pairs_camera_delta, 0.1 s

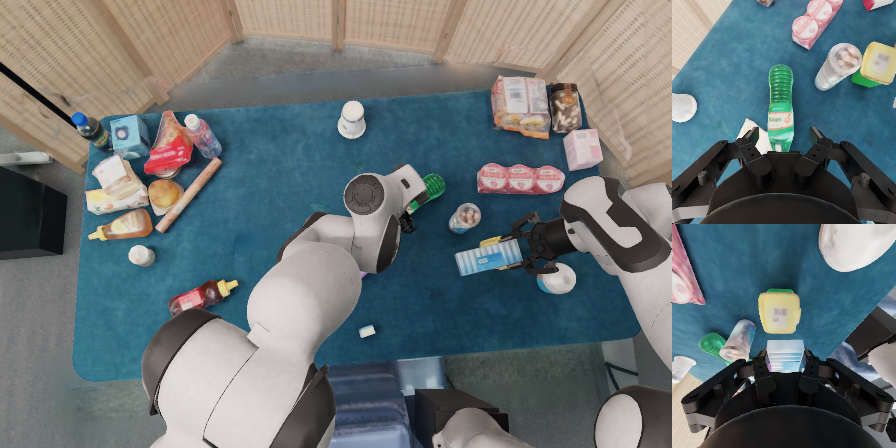R 397 64 981, -54 31 78, 23 95 -22, 50. L 149 -40 1033, 31 3 95, 55 81 -20, 80. Camera 1100, 0 -24 -97

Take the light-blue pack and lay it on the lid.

R: position x=+41 y=-12 z=+20 rotation rx=-1.3 ry=-1.5 rz=+1.3 grip=-40 | L: position x=+0 y=-5 z=+11 rotation rx=-0.1 ry=-0.1 rz=-1.1 grip=+1
